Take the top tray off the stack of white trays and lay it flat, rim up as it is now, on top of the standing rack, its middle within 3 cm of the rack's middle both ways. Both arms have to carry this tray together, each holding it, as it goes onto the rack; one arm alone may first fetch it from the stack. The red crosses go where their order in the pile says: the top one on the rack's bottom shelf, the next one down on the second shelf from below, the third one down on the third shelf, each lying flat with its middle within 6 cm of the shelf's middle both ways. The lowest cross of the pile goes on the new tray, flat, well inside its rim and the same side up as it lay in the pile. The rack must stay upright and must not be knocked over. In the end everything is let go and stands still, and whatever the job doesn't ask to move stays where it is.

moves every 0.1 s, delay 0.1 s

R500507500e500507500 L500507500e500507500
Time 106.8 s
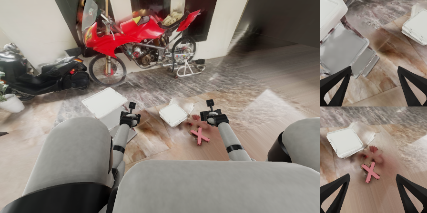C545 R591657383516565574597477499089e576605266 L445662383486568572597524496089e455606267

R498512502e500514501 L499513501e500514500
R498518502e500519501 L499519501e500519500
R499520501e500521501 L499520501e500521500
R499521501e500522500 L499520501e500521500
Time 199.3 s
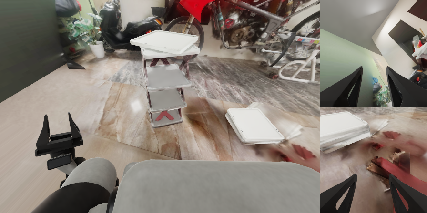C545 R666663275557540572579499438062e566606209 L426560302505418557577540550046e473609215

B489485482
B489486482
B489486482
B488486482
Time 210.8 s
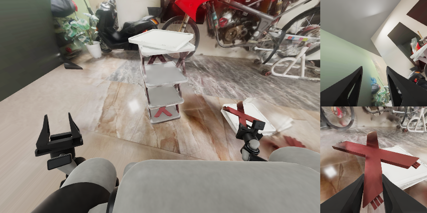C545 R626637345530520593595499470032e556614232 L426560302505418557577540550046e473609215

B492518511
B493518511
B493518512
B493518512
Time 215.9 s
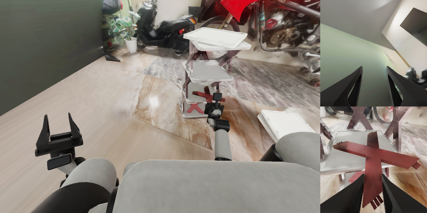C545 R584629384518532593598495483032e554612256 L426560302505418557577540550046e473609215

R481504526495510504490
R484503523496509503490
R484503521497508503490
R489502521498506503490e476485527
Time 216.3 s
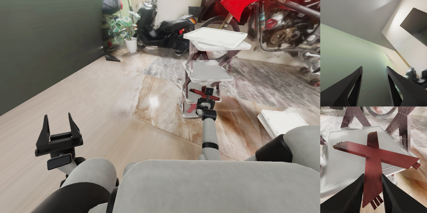C545 R578631394529539587595498470032e547608269 L426560302505418557577540550046e473609215

R491501522499504502490e477483526
R495498522
R494498522
R497499522
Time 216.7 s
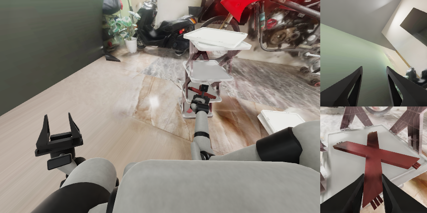C545 R574631402532541585594499465032e541602279 L426560302505418557577540550046e473609215

R498499522e495483523
R497497520e494483521
R494496518
R494500512
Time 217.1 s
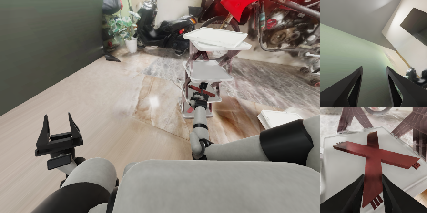C545 R575632409533541585593499464032e540596286 L426560302505418557577540550046e473609215

R498504506
R500505501
R499503500
hold
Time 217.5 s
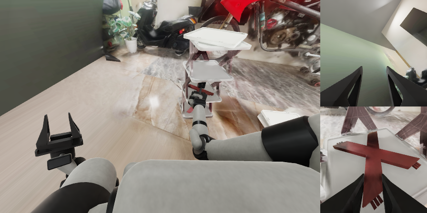C545 R574632411532541586594499465032e541594289 L426560302505418557577540550046e473609215

R500502500
R500502500
hold
R500501500500500500531
R500501500500500500531
R500501500500500500527
R500501500500500500508
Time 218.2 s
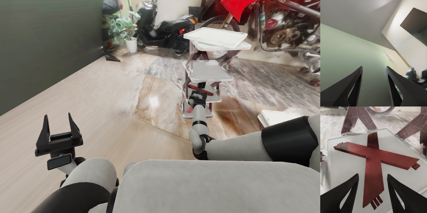C545 R574632411532541586594499465058e541594289 L426560302505418557577540550046e473609215

hold
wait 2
R498500497
R497499493
R497500485
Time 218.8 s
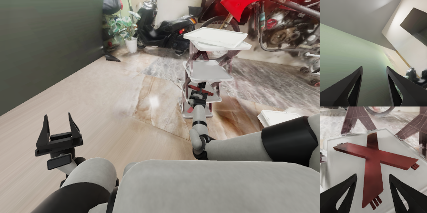C545 R574631411533540586594499465062e540594288 L426560302505418557577540550046e473609215

R492503479
R492505475
R493507474
R493506475
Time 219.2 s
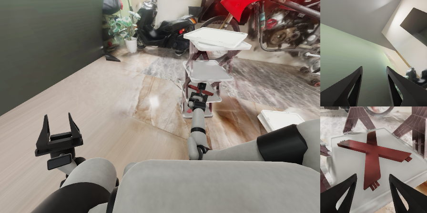C545 R572630403533540586593499464062e537600280 L426560302505418557577540550046e473609215

R493504476
R499502481e490508482
R505500485e492505487
R513498491499501501500
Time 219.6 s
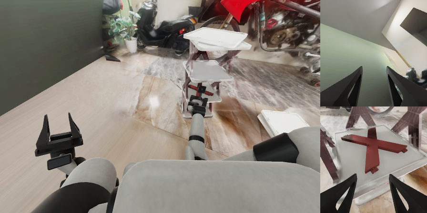C545 R570630396533540586594499465062e534603273 L426560302505418557577540550046e473609215

R521497494499502500500
R532495495499504499500
R542490494500505499500
R553488491500505499500
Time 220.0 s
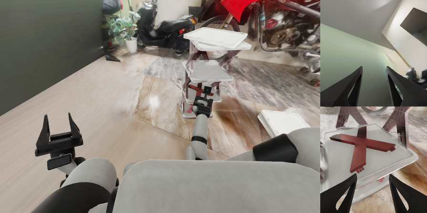C545 R579629393536542583592498461062e535604272 L426560302505418557577540550046e473609215

R559489487499505499500
R563492482499506498500
R561493479500505499500
R560498475500505499500
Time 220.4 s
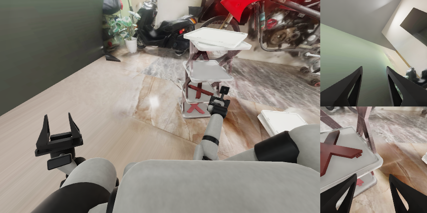C545 R603626386544542579588497453062e541605273 L426560302505418557577540550046e473609215

R560501471500505499500
R555506468500504499500
R553508465501504499500
R549514461501503499500
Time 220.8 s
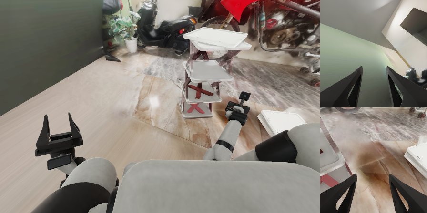C545 R627628373550542575584496446062e548607271 L426560302505418557577540550046e473609215

R547520457500503499500e519510478
R544526453499503499500e517510476
R542527452499503499500
R539527450500503500500
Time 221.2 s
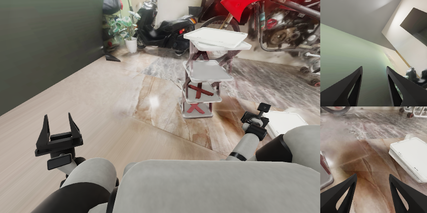C545 R647634355555540573581496441062e554610264 L426560302505418557577540550046e473609215

R536525449
R534523447499502501500
R534523444499503500500
R530521444500502500500
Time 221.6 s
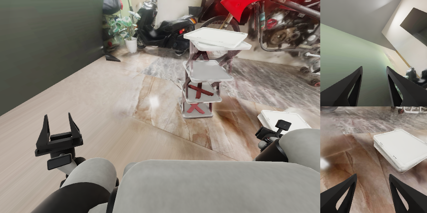C545 R662643334559540571578496438062e558611256 L426560302505418557577540550046e473609215

R528522442500502501500
R526521439
R523520439499502501500e511502471
R519518440
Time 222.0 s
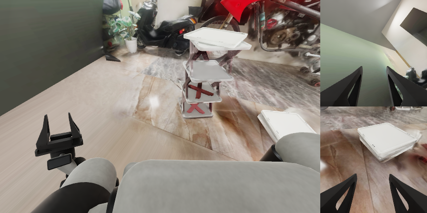C545 R673650310561539569576498434062e562612247 L426560302505418557577540550046e473609215

R516517442499501501500
R513515448499502502500
R509513454
R505510465500500501500
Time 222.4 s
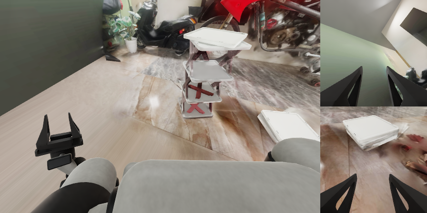C545 R679656288563540567573499432062e564612238 L426560302505418557577540550046e473609215

R504509468
R503511476500500500500
R502513481
R500518489
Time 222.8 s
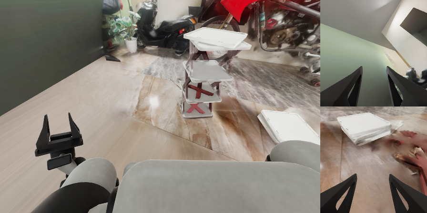C545 R681659276564540566572499431062e566611234 L426560302505418557577540550046e473609215

R499520495
R499516499
R498511503
R500503504
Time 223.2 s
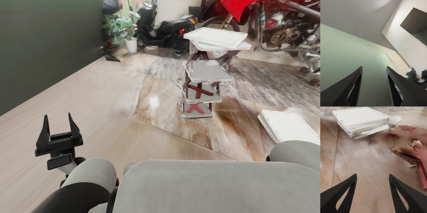C545 R681666272564541565572499430062e568611234 L426560302505418557577540550046e473609215

R500501504
R499501503
R499501503
R499501502
R499501503
R499501502
hold
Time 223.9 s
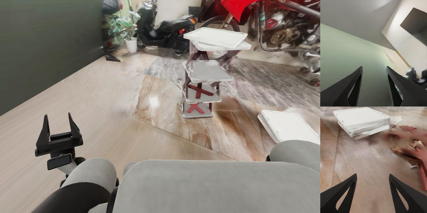C545 R681666273564540566572499431062e568611234 L426560302505418557577540550046e473609215

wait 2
B501497497
B501492494
B501487492
B501483491
B501481491
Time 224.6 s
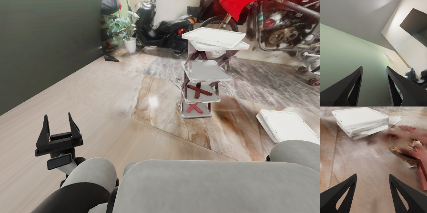C545 R681666273564540566572499431062e568611234 L426560302505418557577540550046e473609215

B501481490
B502481490
B502481490
B502481490
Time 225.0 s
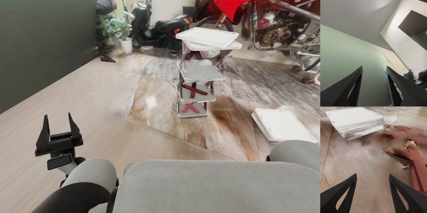C545 R681666273564540566572499431062e568611234 L426560302505418557577540550046e473609215

B501480490
B501480491
B501480491
B502481491
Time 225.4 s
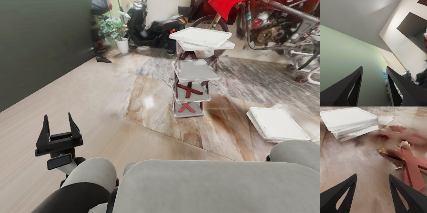C545 R681666273564540566572499431062e568611234 L426560302505418557577540550046e473609215

B502481490
B502481490
B501481490
B501481490
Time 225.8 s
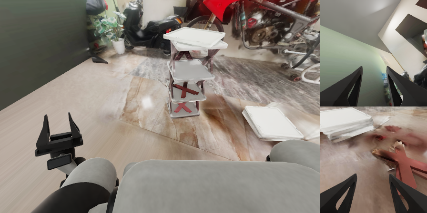C545 R681666273564540566572499431062e568611234 L426560302505418557577540550046e473609215

B501481490
B502481491
B502481490
B502481490
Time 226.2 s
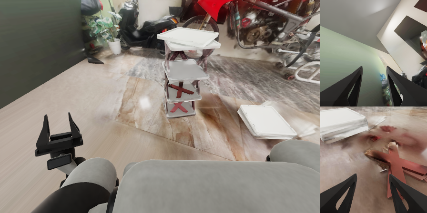C545 R681666273564540566572499431062e568611234 L426560302505418557577540550046e473609215

B502481490
B501481490
B501481491
B501480491
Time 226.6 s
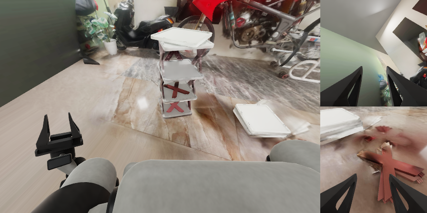C545 R681666273564540566572499431062e568611234 L426560302505418557577540550046e473609215

B502480491
B502480490
B502481490
B502481490
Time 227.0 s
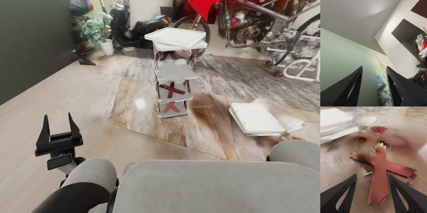C545 R681666273564540566572499431062e568611234 L426560302505418557577540550046e473609215

B501486493
B501491496
hold
hold
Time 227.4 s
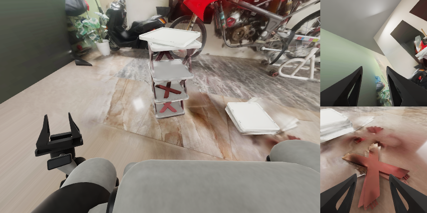C545 R681666273564540566572499431062e568611234 L426560302505418557577540550046e473609215

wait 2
R501505501
R501509502500501501500
R501518504
R502523507
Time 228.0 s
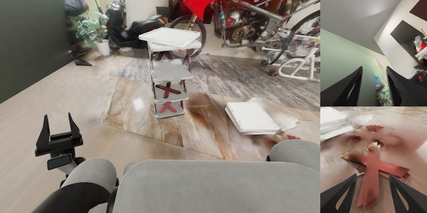C545 R681669273563541566572499431062e570610235 L426560302505418557577540550046e473609215

R503523505
R504519502
R504512502
R502508501
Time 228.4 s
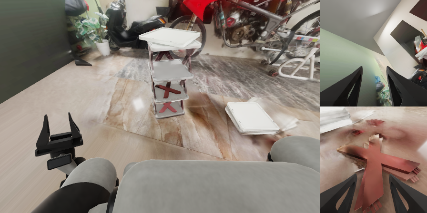C545 R681678274563541566572500431062e576609238 L426560302505418557577540550046e473609215

R502502501500501499460
R502501501500501499460
R501501501500500500460
R501501501500500500469
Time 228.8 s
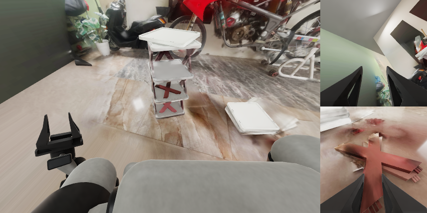C545 R682679275563541566572500431032e578608239 L426560302505418557577540550046e473609215

R500501501500500500469
R500501500499501500469
hold
hold
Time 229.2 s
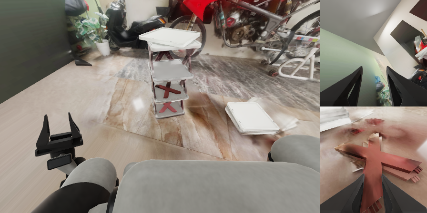C545 R682678275564541565572500430032e578608239 L426560302505418557577540550046e473609215

hold
hold
R500497500
R500493501
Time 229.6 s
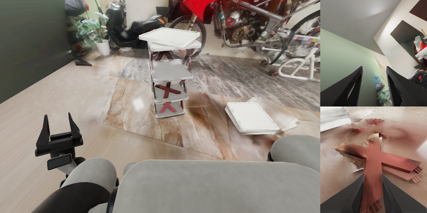C545 R682678275564541565572499431032e577609239 L426560302505418557577540550046e473609215

R500484500
R500479497
R498479504500499500490
R496482511501497500490
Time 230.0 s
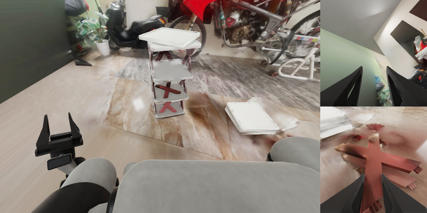C545 R682671277564541565572499430032e573610237 L426560302505418557577540550046e473609215

R495481521501496500490
R496479525501496499490
R494474536501495499490
R491471544501494499490
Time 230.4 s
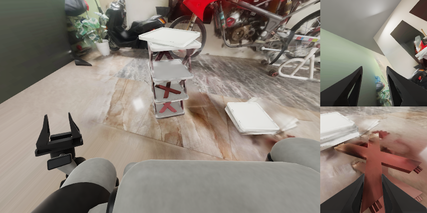C545 R681663285561540569575499434032e569611238 L426560302505418557577540550046e473609215

R489463552503493498490
R484462556503493499490
R480463553502493499490
R479463552503493498490
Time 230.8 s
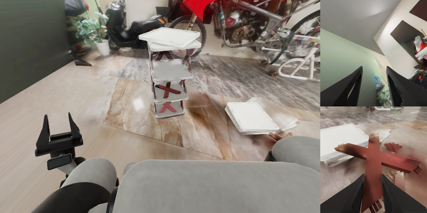C545 R676648305555537575581499441032e567612241 L426560302505418557577540550046e473609215

R476465550503494499490
R473465549502494499490e497502507
R470464548503493498490e497502506
R468465546503493498490
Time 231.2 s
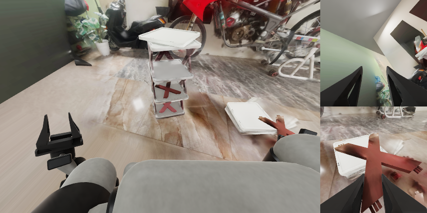C545 R666634326548534581586499449032e564612245 L426560302505418557577540550046e473609215

R467465543503494499490
R462465544503494499490
R461465540503494498490
R459466538503494499490
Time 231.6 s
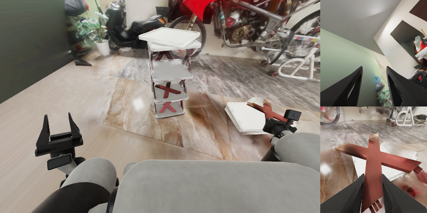C545 R652621344541530586591499458032e562612249 L426560302505418557577540550046e473609215

R458468534503495499490
R457467532503495499490
R459470527503495499490
R463473523503496499490
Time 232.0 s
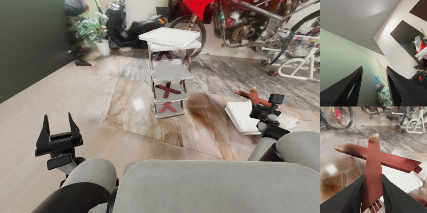C545 R635608359534527590594500465032e560612253 L426560302505418557577540550046e473609215

R468479518502497499490
R472481514502497499490e502501502
R479485510e503501501
R482488509501498500490
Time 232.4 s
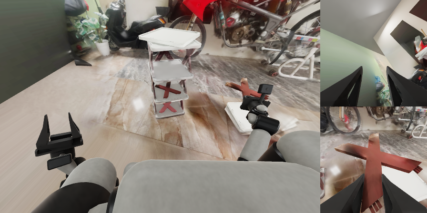C545 R622600366530524592595499469032e558612255 L426560302505418557577540550046e473609215

R488492506501498500490
R492493504
R496496502
R498497501
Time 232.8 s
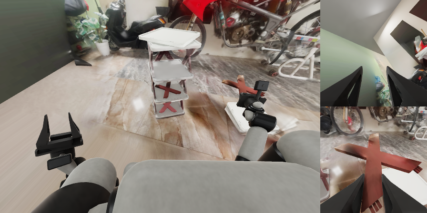C545 R618598368528523593596500471032e559612255 L426560302505418557577540550046e473609215

R500498500
R501498500
hold
hold
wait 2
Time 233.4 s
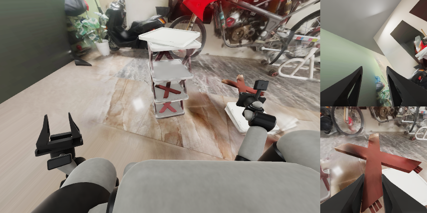C545 R617597369528523593596500471032e559612255 L426560302505418557577540550046e473609215

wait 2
B497502503
B494506506
B492510508
B489513508
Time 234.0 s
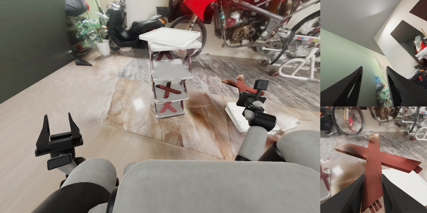C545 R617597369528523593596500471032e559612256 L426560302505418557577540550046e473609215

B489515509
B489516509
B489516509
B489516509
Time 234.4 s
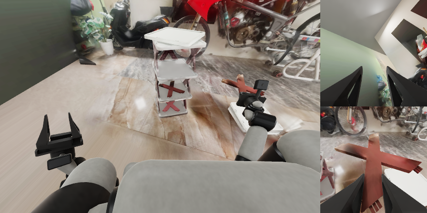C545 R617597369528523593596500471032e559612256 L426560302505418557577540550046e473609215

B489516509
B489516509
B489516509
B489516509
